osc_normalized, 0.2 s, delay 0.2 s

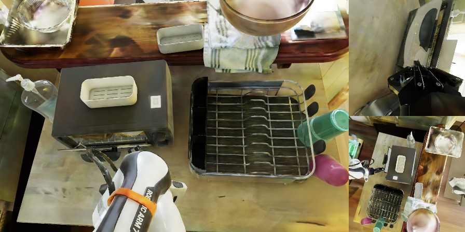R 513 11 147, 71 42 -56, 48 29 83, 0. Camera 305 -191 871, 40 12 -91, 7 -99 -10

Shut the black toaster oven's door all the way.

[0.039, 0.005, 0.004, -0.005, 0.000, 0.000, 1.00]
